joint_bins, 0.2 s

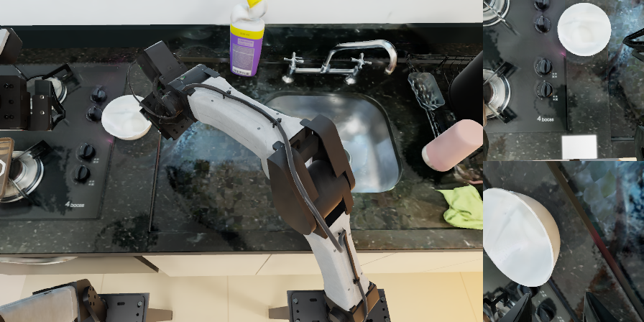R joints 42 128 110 -40 -9 82, 395 147 275, 27 47 -84, -52 -67 -54, 36. L joints 13 77 97 -83 7 11, 277 295 474, 46 -1 -89, 0 -100 1, 98. Camera -5 -8 870, 45 -6 -89, -2 -100 5

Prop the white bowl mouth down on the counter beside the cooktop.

131 142 152 111 133 134 90 128 128 128 128 128 128 255
